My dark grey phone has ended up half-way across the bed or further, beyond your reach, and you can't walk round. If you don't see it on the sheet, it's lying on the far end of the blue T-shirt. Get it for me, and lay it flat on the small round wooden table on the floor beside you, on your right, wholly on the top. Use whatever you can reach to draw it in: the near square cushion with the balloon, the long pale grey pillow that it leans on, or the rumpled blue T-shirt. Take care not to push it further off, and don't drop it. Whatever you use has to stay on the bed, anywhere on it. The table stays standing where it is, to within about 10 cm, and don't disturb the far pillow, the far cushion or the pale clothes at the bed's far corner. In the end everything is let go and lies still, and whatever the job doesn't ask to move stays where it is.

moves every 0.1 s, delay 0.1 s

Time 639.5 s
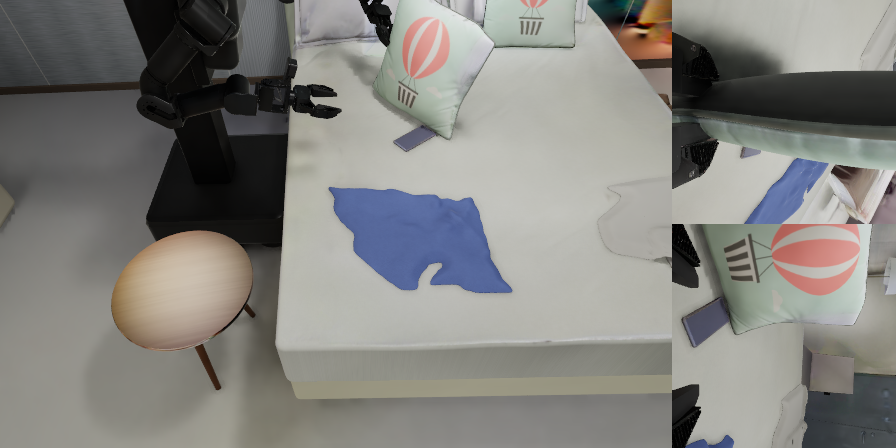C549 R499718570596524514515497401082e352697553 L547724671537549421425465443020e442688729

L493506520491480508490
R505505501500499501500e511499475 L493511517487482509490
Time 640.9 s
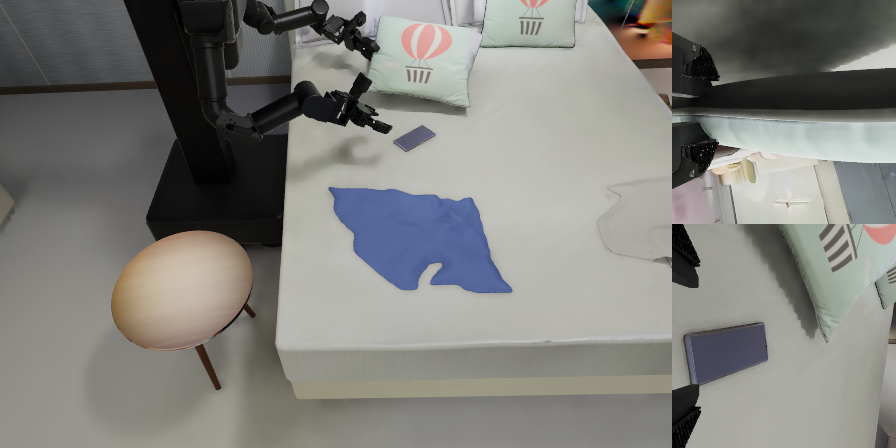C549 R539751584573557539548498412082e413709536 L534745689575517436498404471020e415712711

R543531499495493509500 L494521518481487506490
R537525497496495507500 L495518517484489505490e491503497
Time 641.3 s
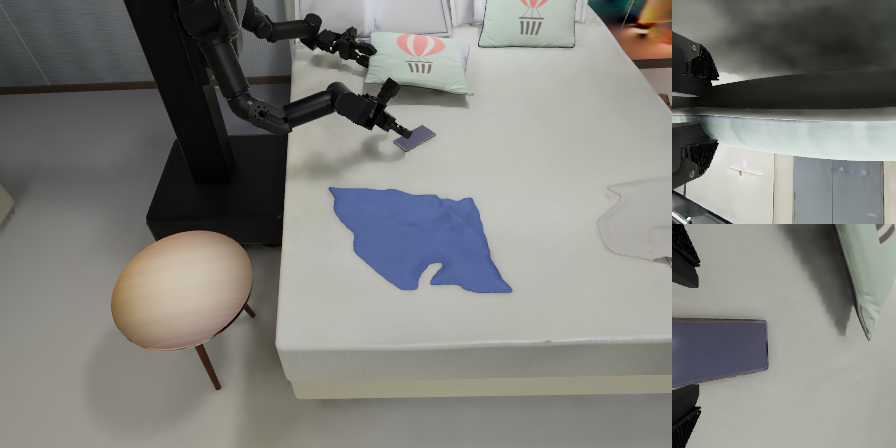C549 R554762588560566544558501419082e435703541 L532751694583507445507400497021e412714707

R515508489497500502500 L498509507496496502490
R508504488 L500506506499498501490
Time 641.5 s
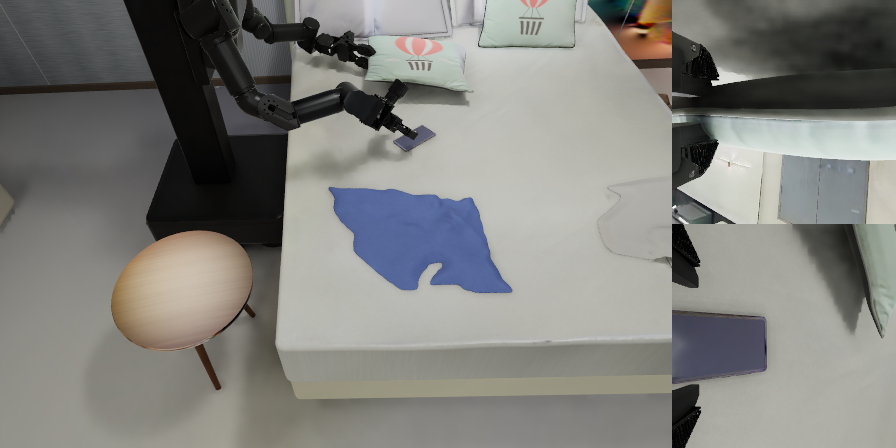C549 R557764589557569544560501420082e441701543 L531752695585505447508400503021e411714707

R504502487 L501504506
R503501487 L501503505
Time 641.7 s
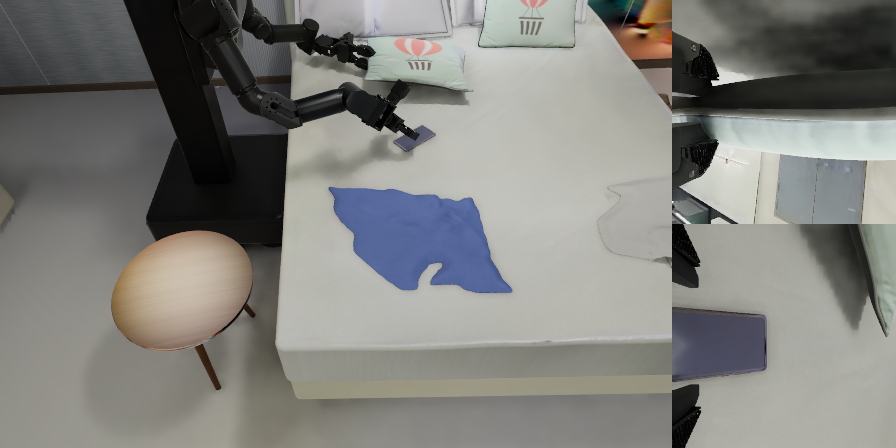C549 R558765589557569544561501421082e442701544 L531753695585504447508400504021e411714707

R503500488 L501503505
R503500488 L501503505
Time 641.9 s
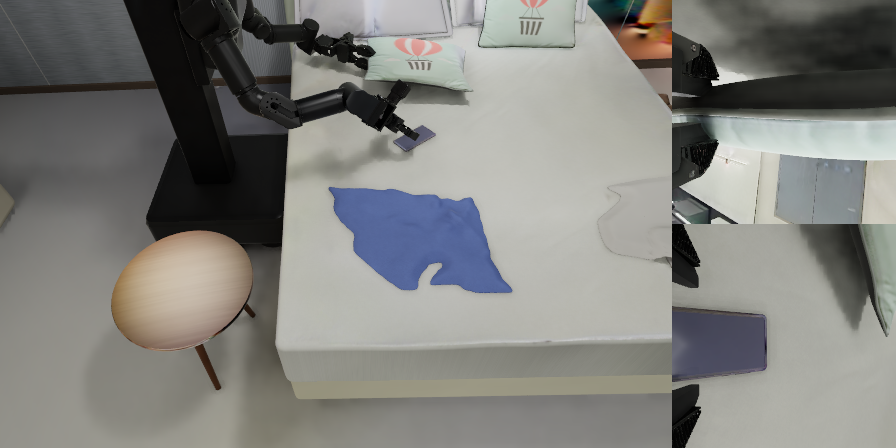C549 R558765589557569544561501421082e442700544 L531753695585504447508400504021e411714707

R503500488 L501503505
R502500490 L501502504
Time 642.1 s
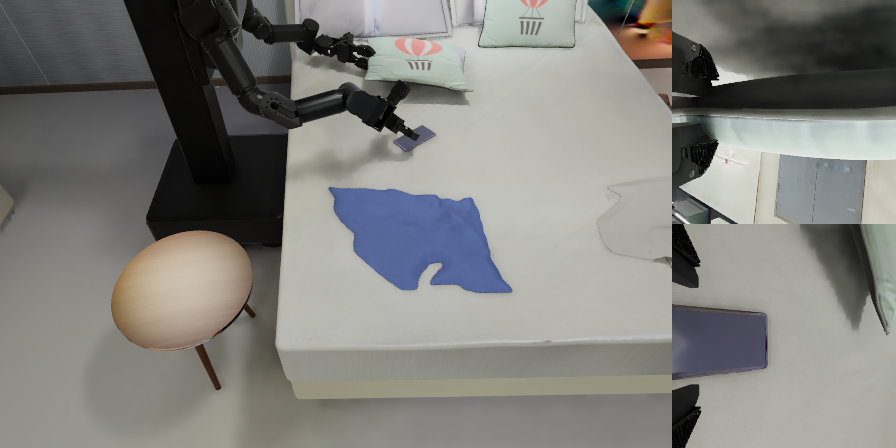C549 R558765588557569544560501420082e442700544 L531753695585505448508400504021e411714707

R501500494 L500502503
R500500497 L500501502
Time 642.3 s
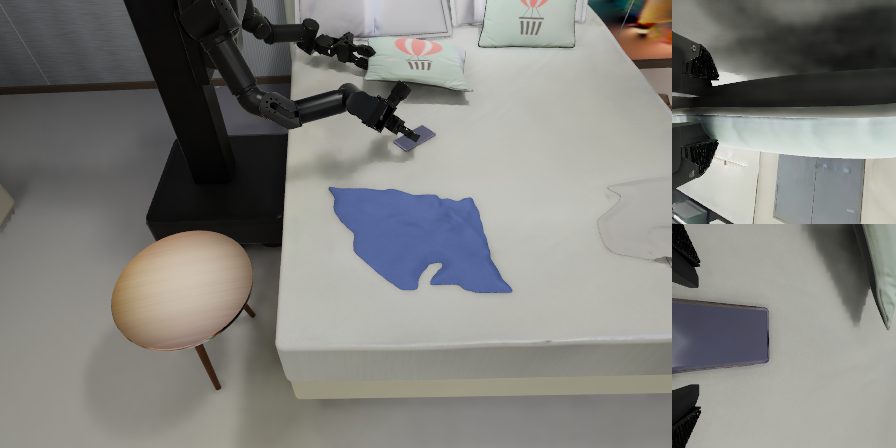C549 R559765587558570543560500420082e442700543 L531753696585505448508400504021e411714707

hold
hold
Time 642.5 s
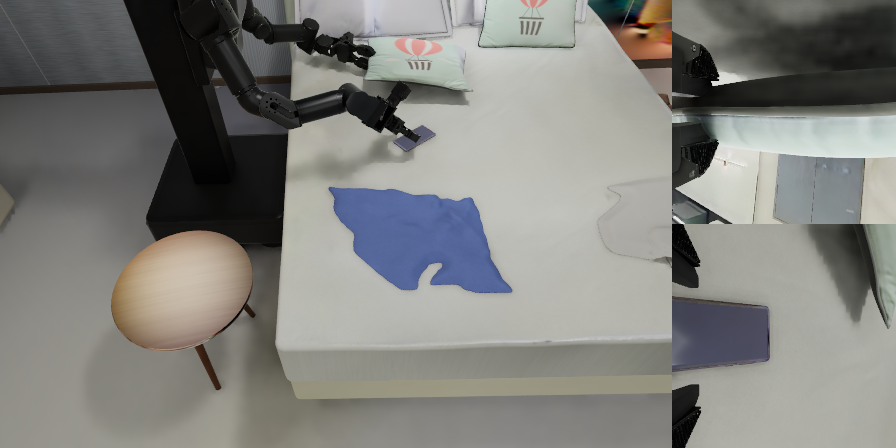C549 R559765586558570543559500420082e442700543 L531753696585505448508400503020e411714707

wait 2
R501504501 L500503500500500502514
R502507502499500502500 L499505500501500504500
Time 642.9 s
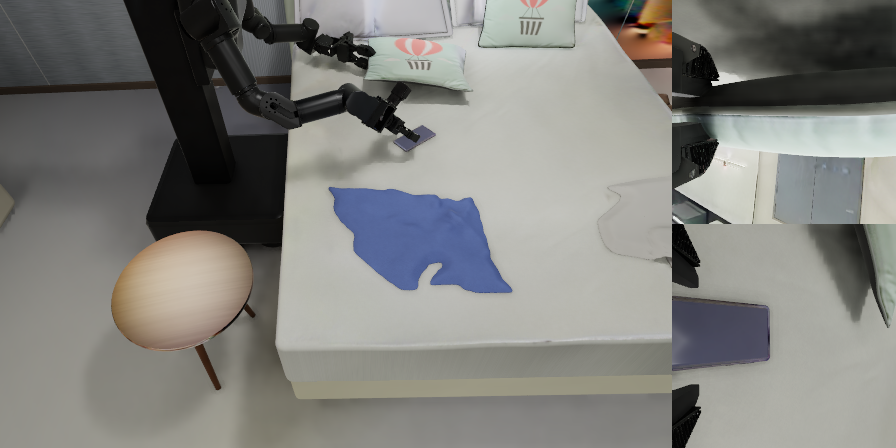C549 R559765586558569543559500420082e442700543 L531753697585506448509400503021e411714707

R503516505497500505500 L498505499501500505517
R506520509496499506500 L499500497500500503510
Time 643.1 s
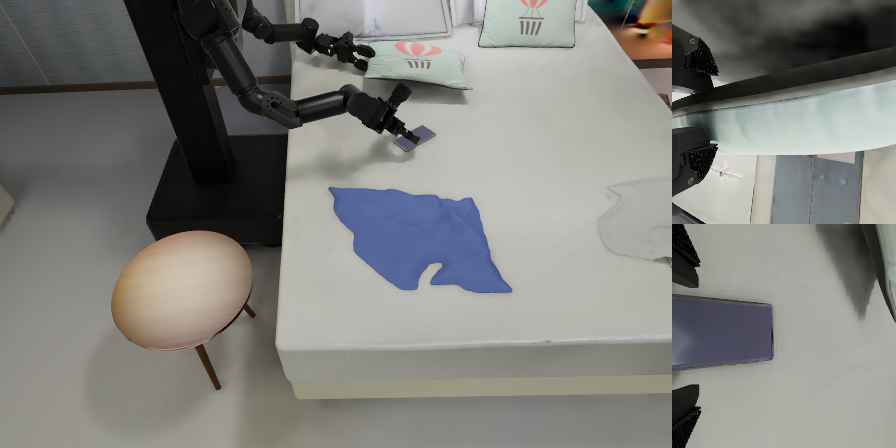C549 R559767586557571542559500419082e444700545 L531756698585511449514401501031e411714707

R505523508496499505500 L499499497500500503525e494500503
R505522505497500504500 L499500497500500503521e494499505
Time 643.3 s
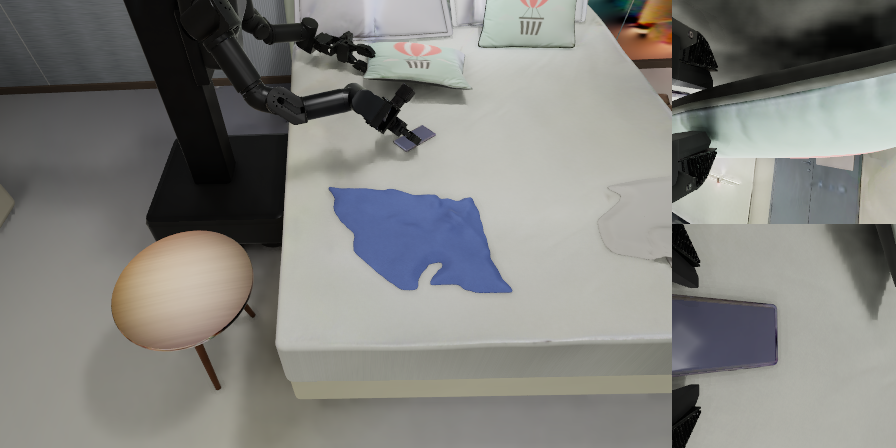C549 R560771588554574540560500420082e447698548 L531757698585514450516401500039e411715707

R502518501498500502500 L498503496501501504535
R501513501 L498504495501501504526
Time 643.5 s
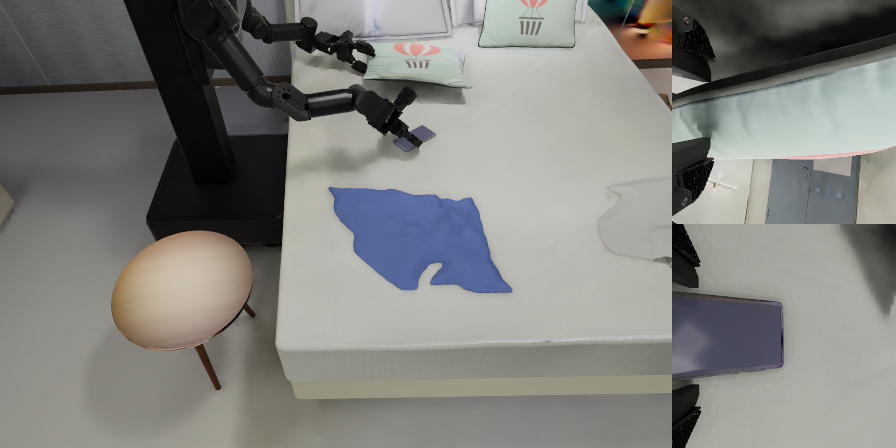C549 R561776589552576539560500420082e450697551 L531758698585517450519402499055e409714708

R500509499 L490500501500501502524
R500506500 L481498507499501501514
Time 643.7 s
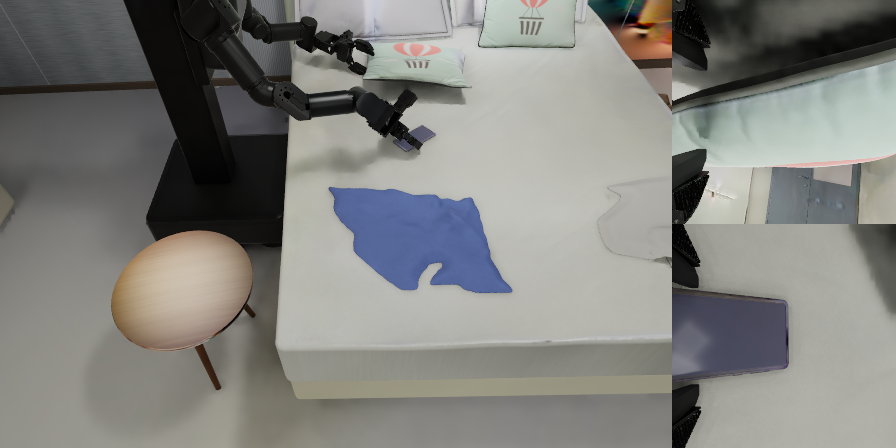C549 R561778589552576538560500420082e451697552 L530758698584520450522403497072e409715708

R499503501500500501460 L471498514499500501507e475497513
R498502501500500501460 L467498517e471495516
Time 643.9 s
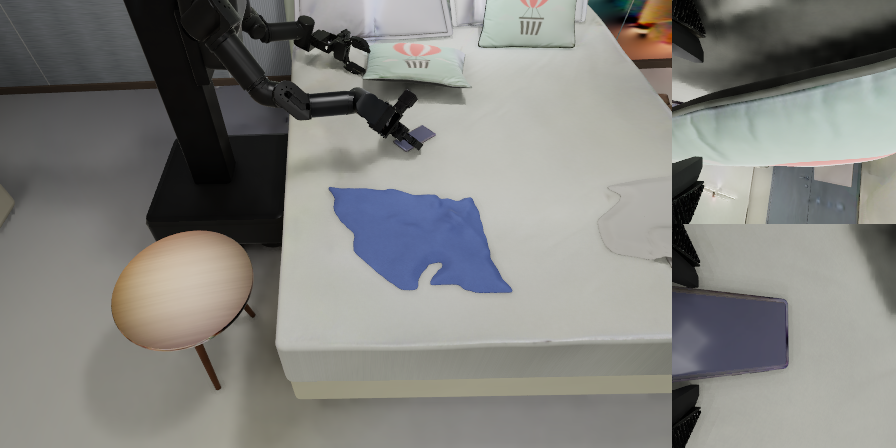C549 R562778589552576539560500420082e451697553 L526758701584521450523403498081e405714709

R498503500499500501460 L464498516
R497505498499500501460 L466493515
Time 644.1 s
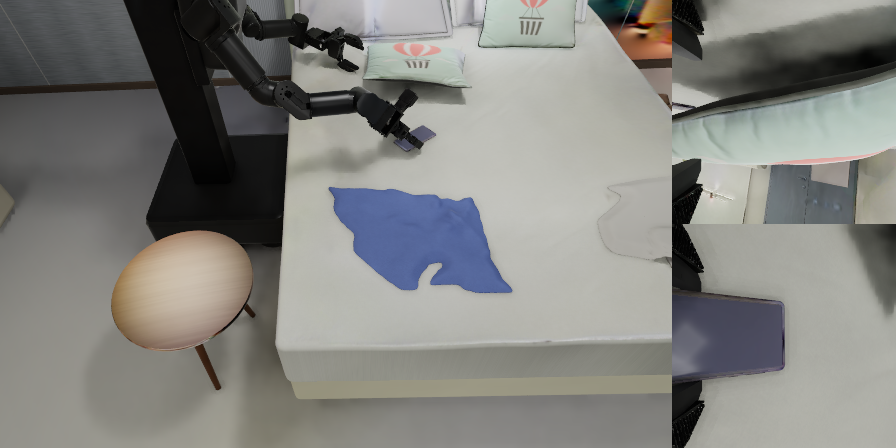C549 R562777589552576539560500420076e451697553 L519758705584522451524403498082e399713712

R497505499499500501460e502497496 L470476515
R497505499499500501460e502497495 L474464512
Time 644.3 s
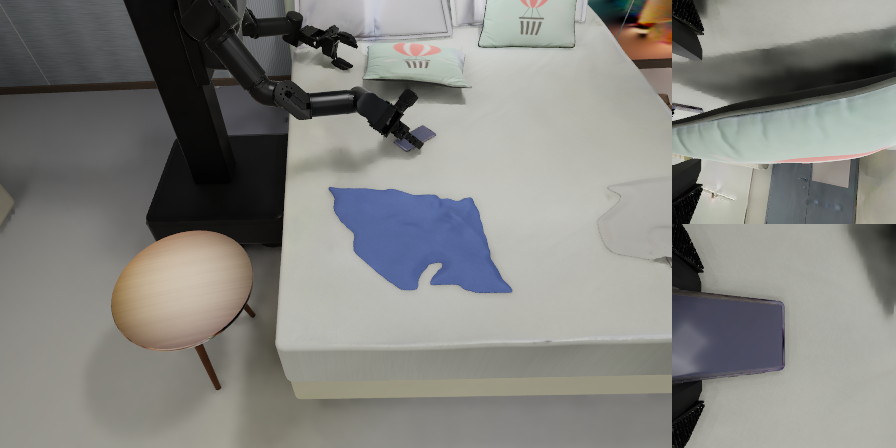C549 R562777589553576539560500420076e451697553 L513756708584522451524403498082e394712714

R496501498 L480462509
R496498498 L483469506
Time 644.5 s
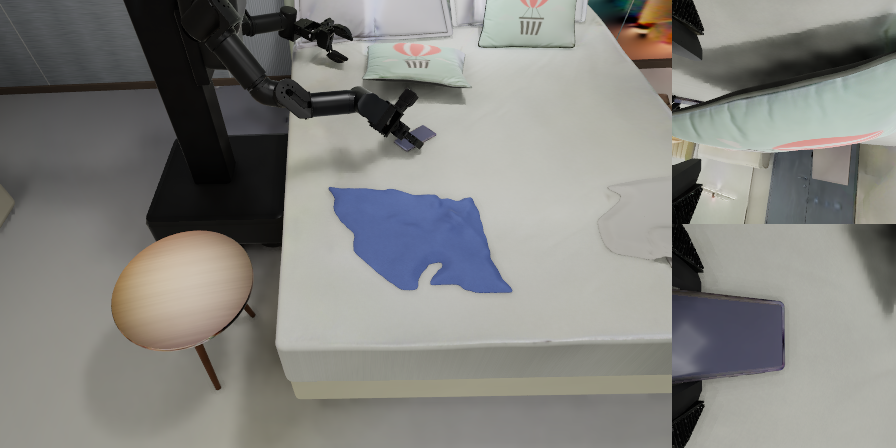C549 R562777590552576539560500420076e452696552 L508749711584522451524403498082e389711714

R497487499 L489479503e486494507
R500477499 L493486500e490494507
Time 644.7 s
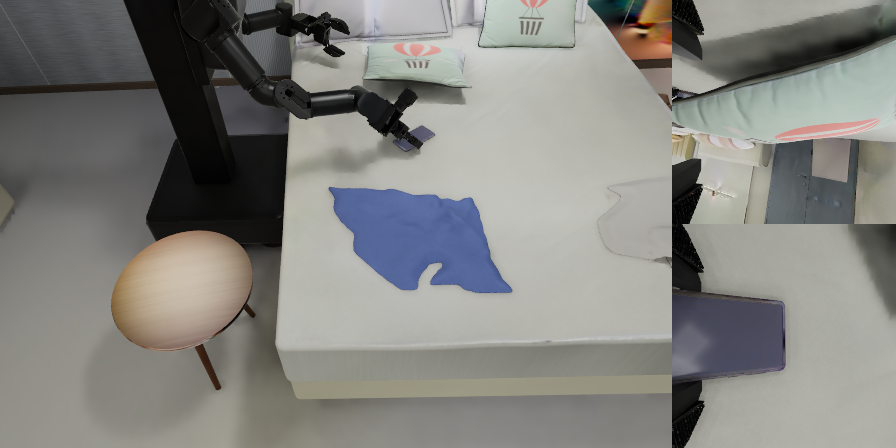C549 R561777589551577538560500420076e451696551 L506743713584522451524403498082e386711715

R500466499 L496494497
R498460498 L498498495
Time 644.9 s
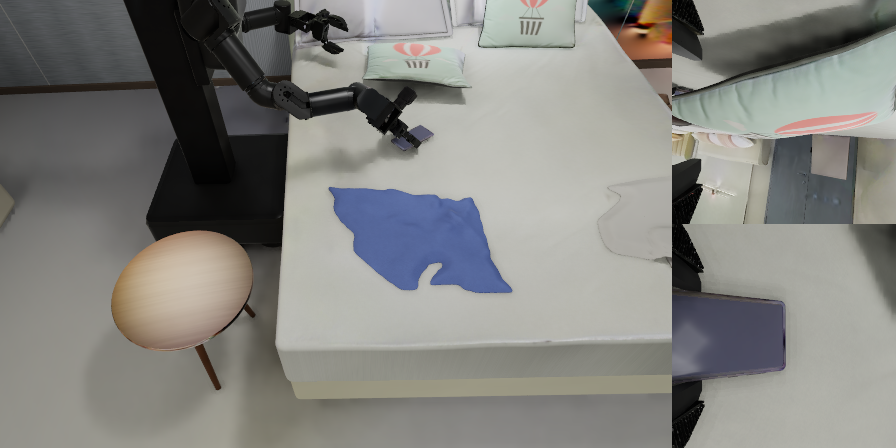C549 R559774588550578537559500420076e450696549 L505741714584522451524403498082e384710716

R497468498 L499499496
R498477500 L500498496
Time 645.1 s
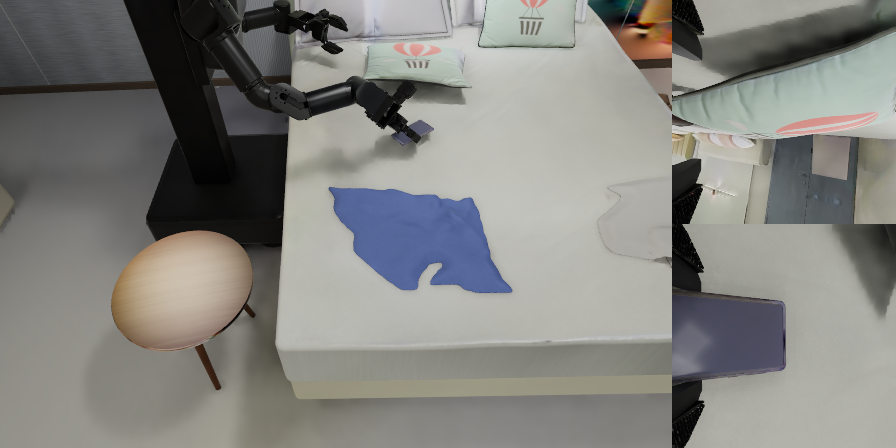C549 R558767586551578537559500419076e449696545 L504741714584522451524403498082e384709716

R499487503 L500498496
R501492503 L500498496
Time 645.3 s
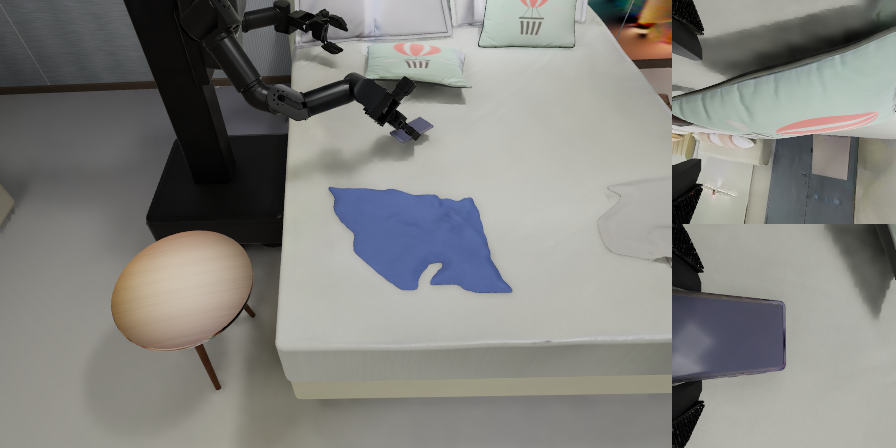C549 R558764586551577537559500420076e448696543 L504741714584522451524403498082e384709716

R502494502 L500498497
R503495502 L500499498
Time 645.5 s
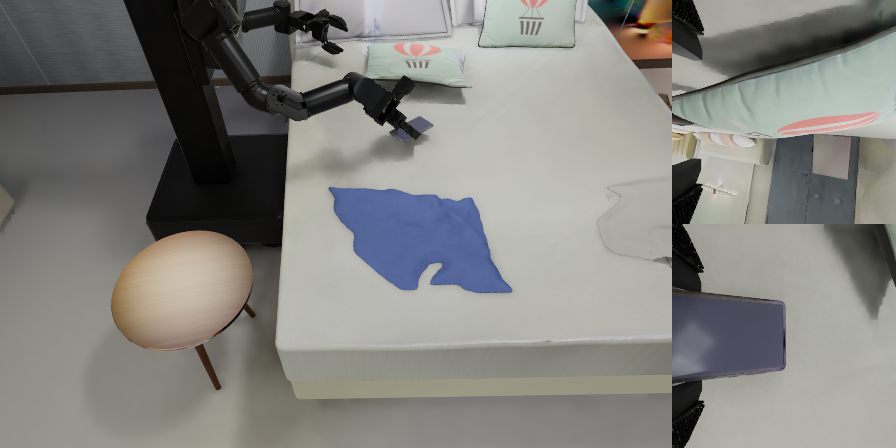C549 R557764586551577538560500420076e448696543 L504741713584521450523403498082e384709716

R503495503
R503495503
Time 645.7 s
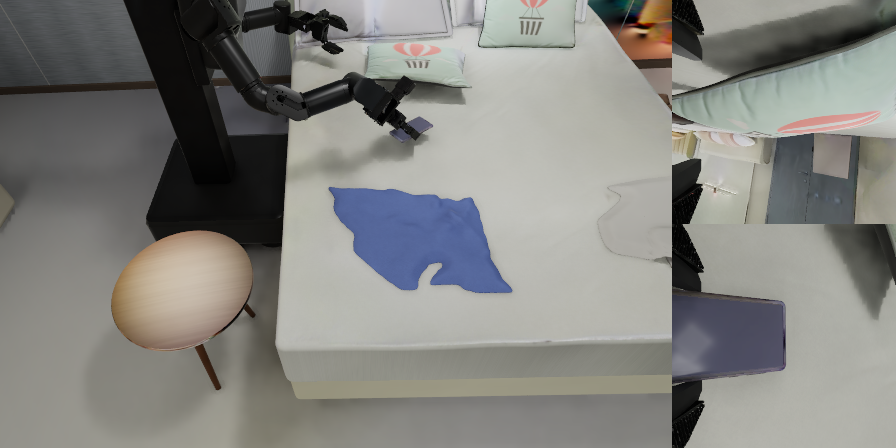C549 R557764586551577538559500420076e448696543 L504741713584521450523403498082e384709716

R502495502
R502497501
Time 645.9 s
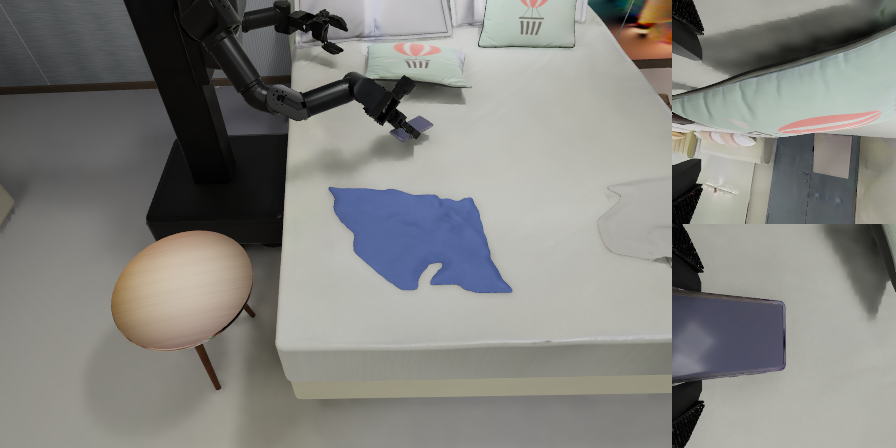C549 R558763586551577538560500420076e448696543 L504741713584521450523403498082e384709716

hold
hold
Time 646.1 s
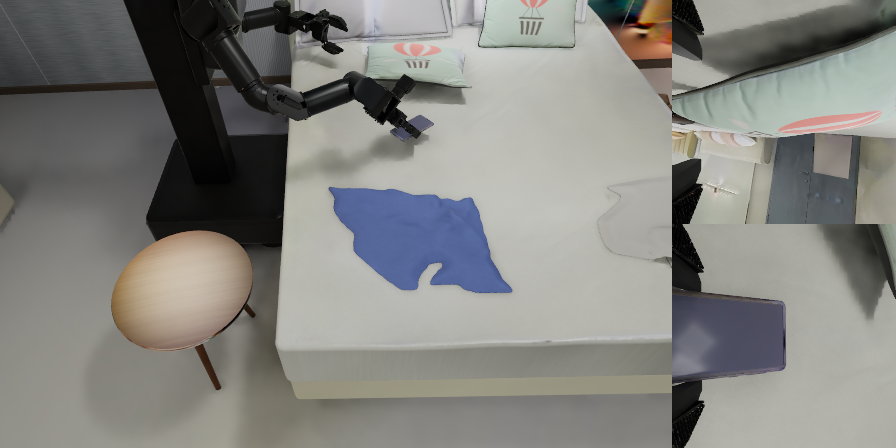C549 R558763587552577538560500420076e448695543 L504741713584521450523403498082e384709716

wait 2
R496499493500501500490
R491499485500503500490
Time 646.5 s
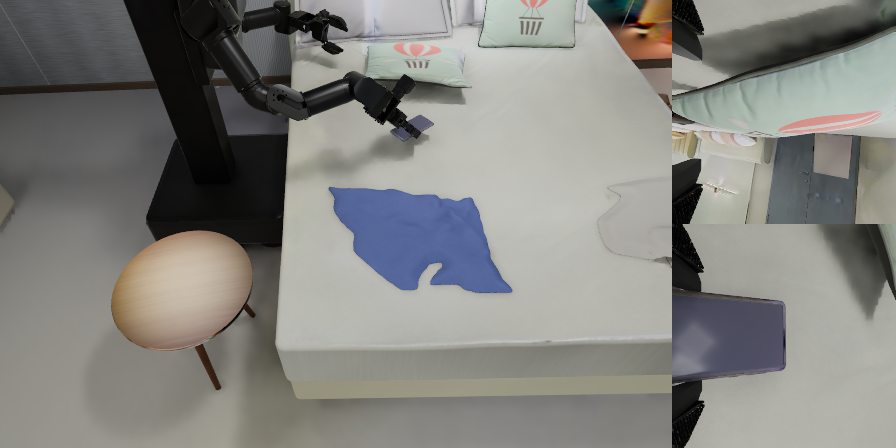C549 R558763586552577538560500420076e448695542 L504741713584521450523403498082e384709716

R481499465500507500490
R473499453500509500490
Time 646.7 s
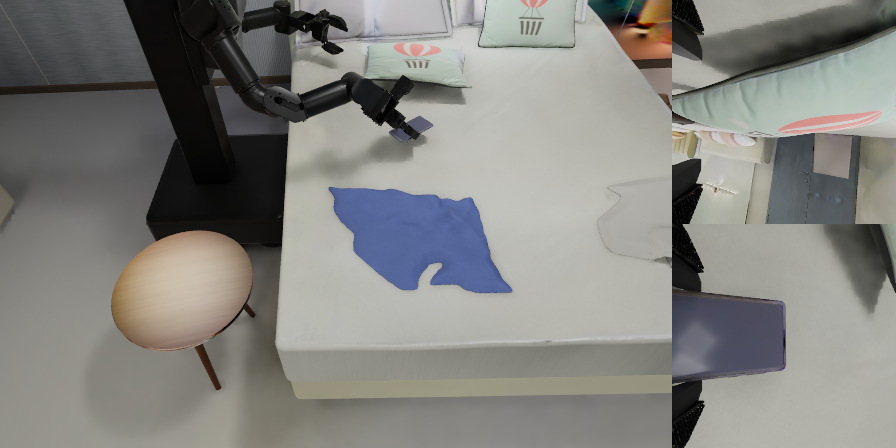C549 R556762582553576537557500418076e445696539 L504741713584521450523403498082e384709716

R469498442500511500490
R467497442500511500490
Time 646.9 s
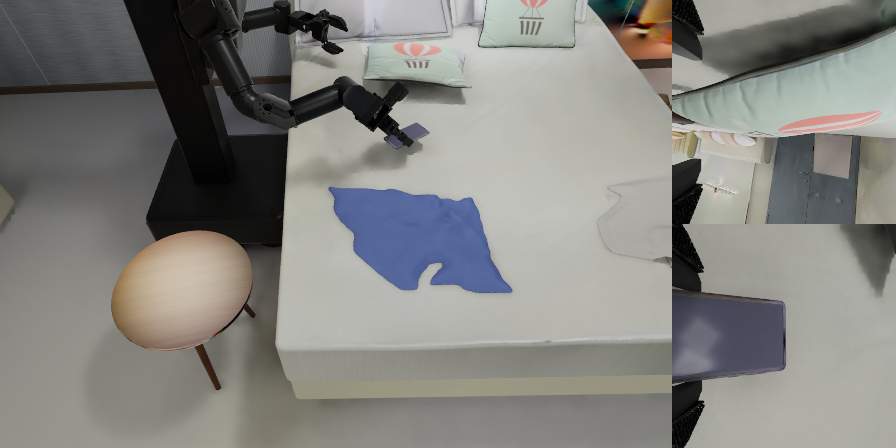C549 R550762572555577533551500414076e438698534 L504741713584521450523403498082e384709716

R466496441500511500490
R466497441500511500490
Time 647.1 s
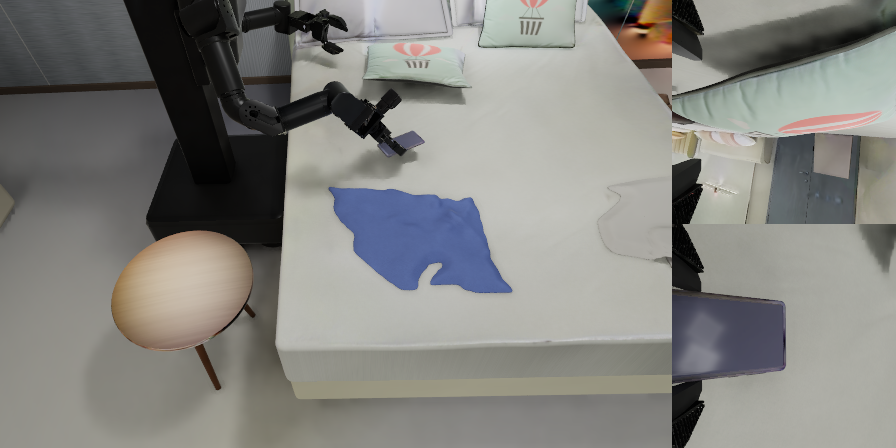C549 R544761560558577529544500410076e429698528 L504741713584521450523403498082e384709716

R467497440500511500490
R466497439500512500490
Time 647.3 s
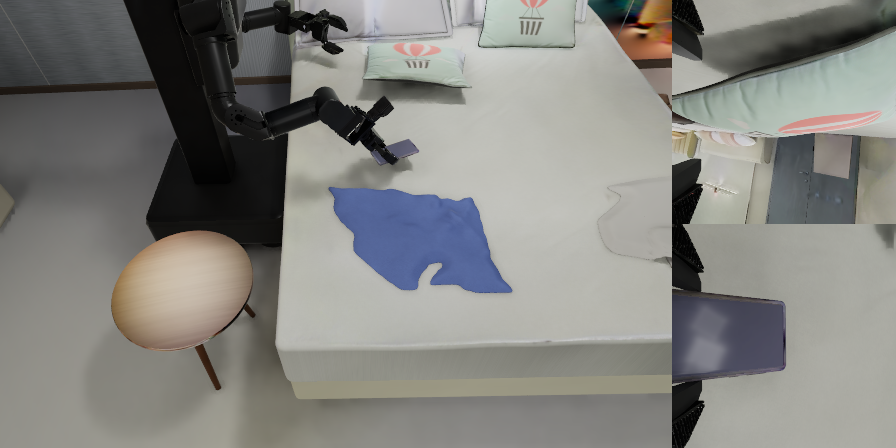C549 R537760549560576524538500407076e421698524 L504741713584521450523403498082e384709716

R466497439499512500490
R466497439499512500490
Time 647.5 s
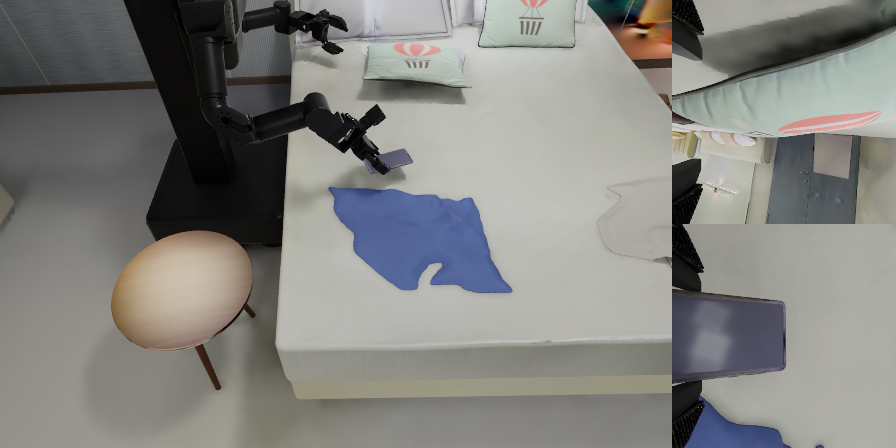C549 R531760537561576519530500405076e413697520 L504741713584521450523403498082e384709716

R466497439500512500490
R466496438500512500490
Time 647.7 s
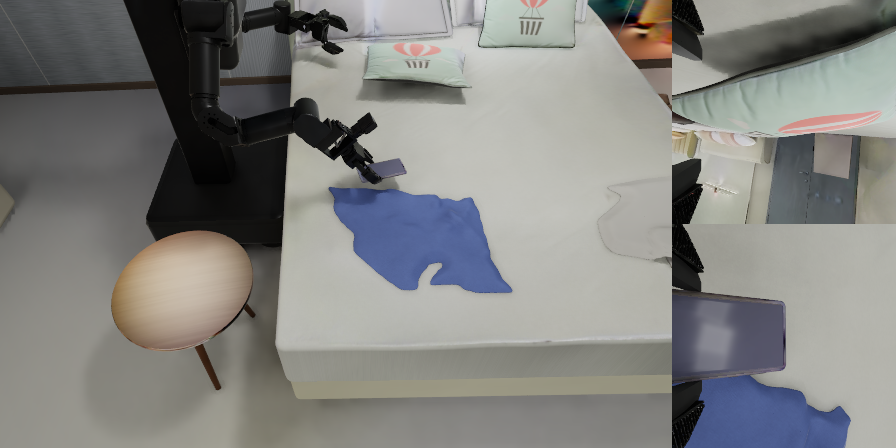C549 R524759525563576514522500402076e405696518 L504741713584521450523403498082e384709716

R466496438500511500490
R466496439499511500490
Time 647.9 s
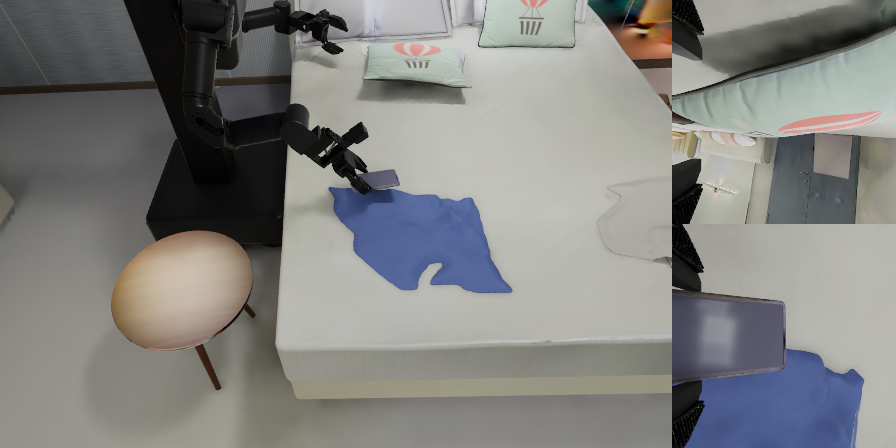C549 R518759513564576509514500401076e399695516 L504741713584521450523403498082e384709716

R465497438499512501490e474496500
R465497439500512501490e477497501
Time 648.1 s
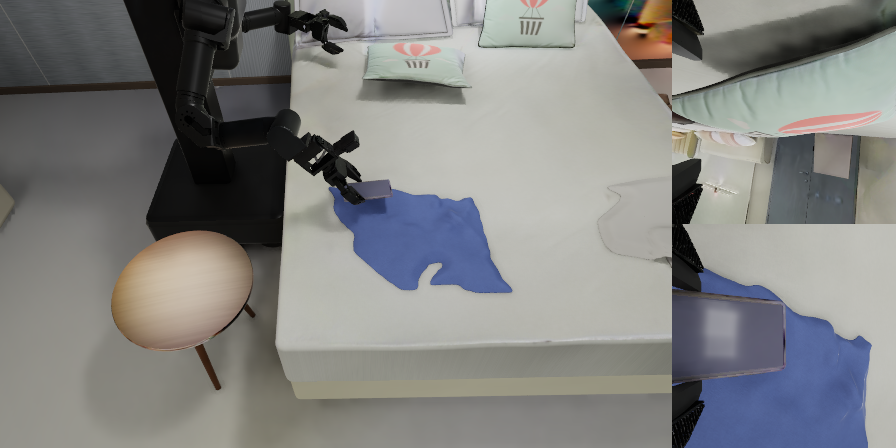C549 R511758501564576504506500400076e393694516 L504741713584521450523403498082e384709716

R464498441500512500490
R462498442500513500490
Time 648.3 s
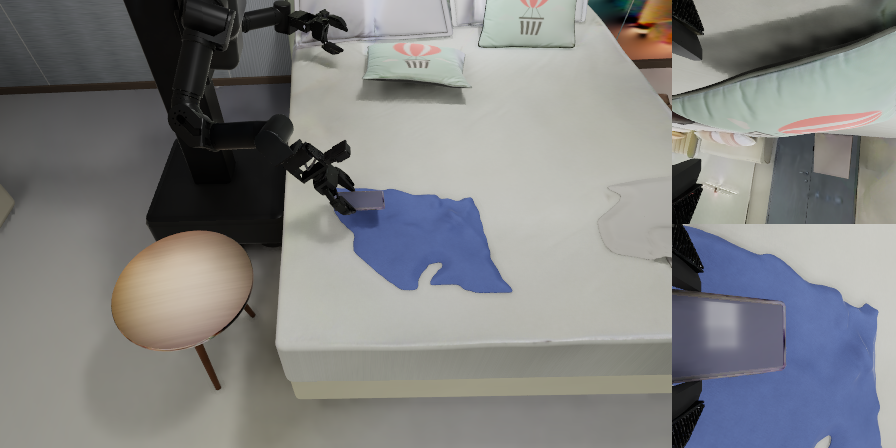C549 R505757490564577499498500400076e389693516 L504741713584521450523403498082e384709716

R458499449500514500490
R455499455500515500490
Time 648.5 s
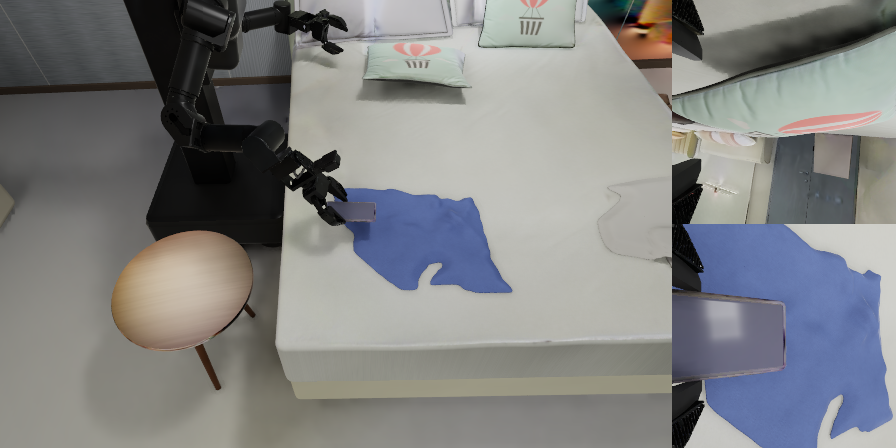C549 R498757479564576493489500401076e385692517 L504741713584521450523403498082e384709716

R450501464500516501490
R447501469500517501490
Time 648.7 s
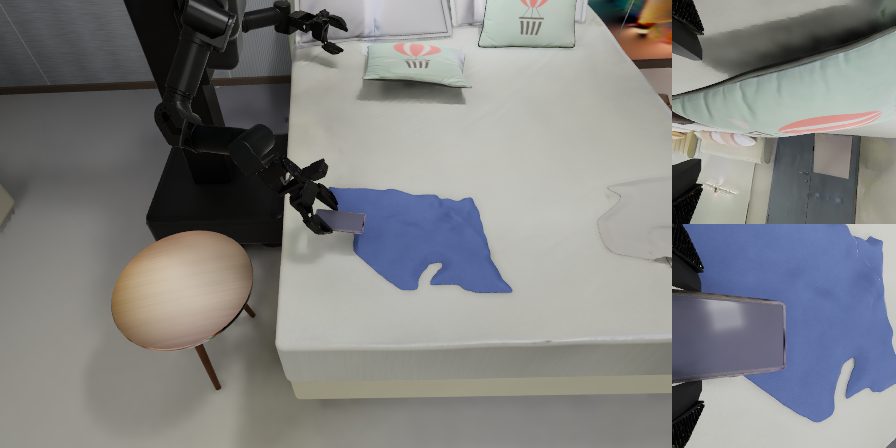C549 R488757470563577486478500402076e380693519 L504741713584521450523403498082e384709716

R444501478499517500490
R440501483499518500490
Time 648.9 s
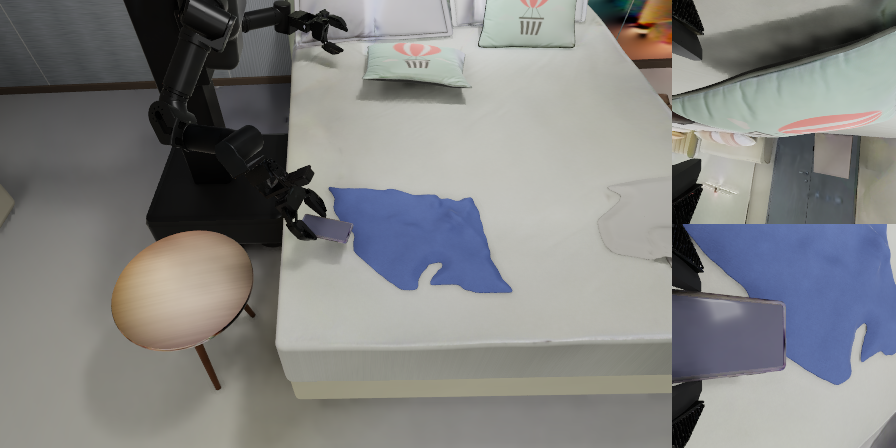C549 R478757465560577479467500406076e374695523 L504741713584521450523403498082e384709716

R438502488500519500490
R438501487500520500490
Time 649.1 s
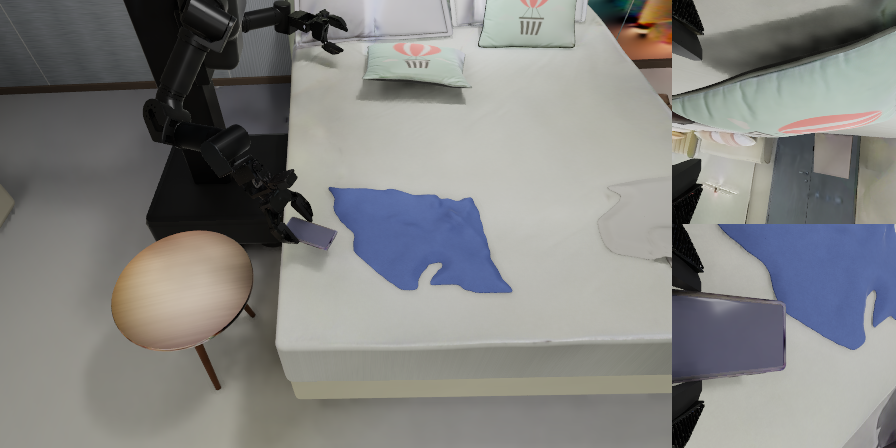C549 R466758462557577471455500411076e368697530 L504741713584521450523403498082e384709716

R438502488500519500490
R438501488499519500490
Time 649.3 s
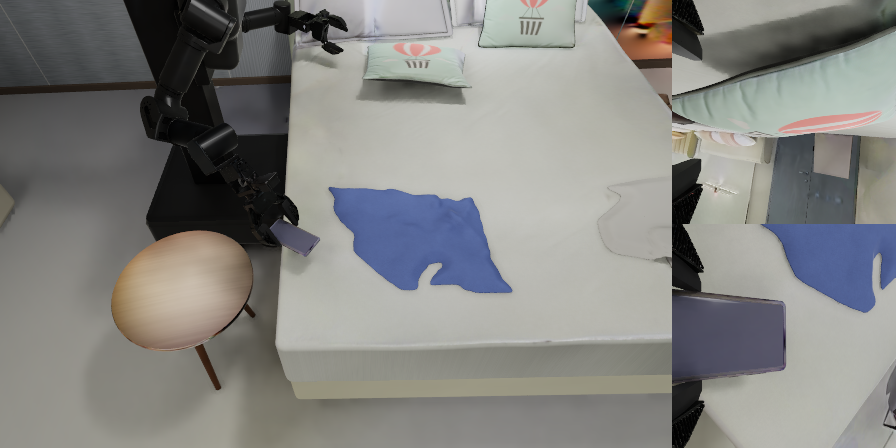C549 R453759460553577464443500418076e364699537 L504741713584521450523403498082e384709716

R437502489499519500490
R437502489500519500490
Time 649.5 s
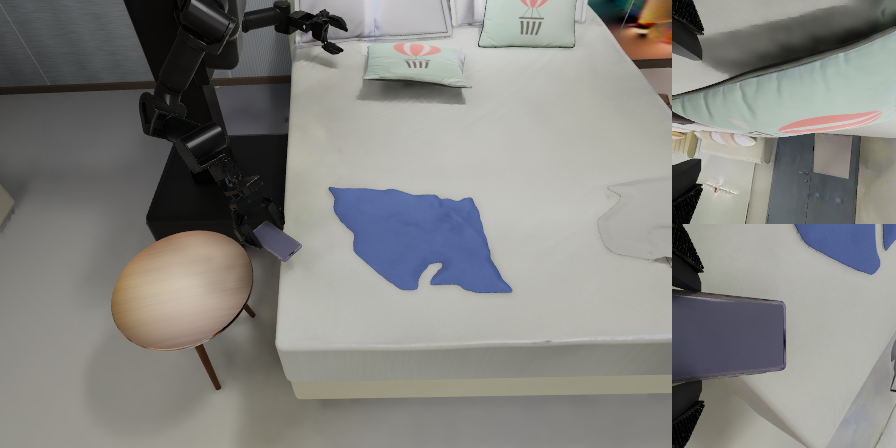C549 R441760457547577456432500427076e360701545 L504741713584521450523403498082e384709716

R438505490500519500490
R439508491499518500490e485497525
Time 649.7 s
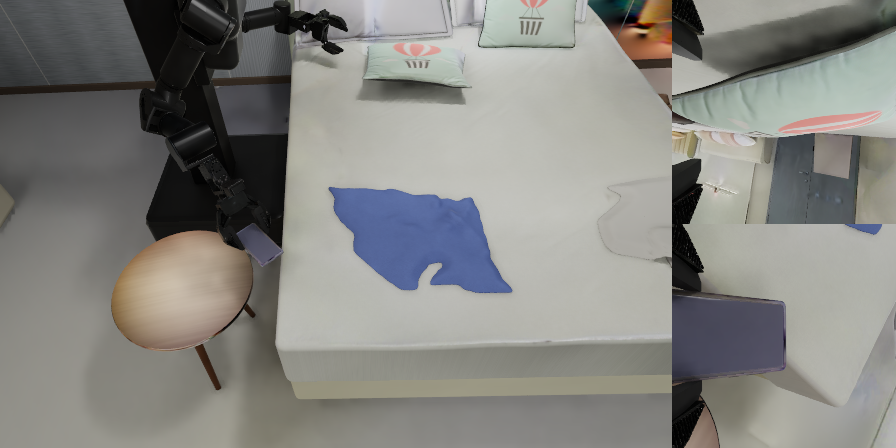C549 R428761456541577451423500436076e358702551 L504741713584521450523403498082e384709716

R444515495500516500490e484494523
R442521496500514501490
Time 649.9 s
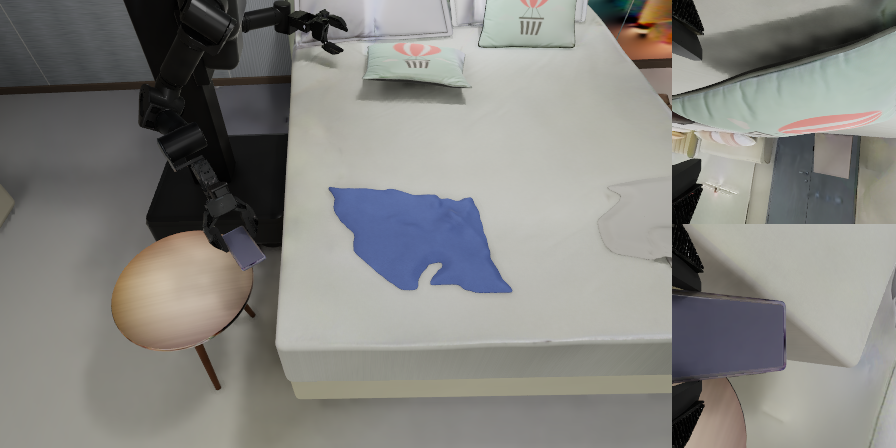C549 R417763454535576446416501446076e356701556 L504741713584521450523403498082e384709716

R445527500500513501490
R445532503500512502490
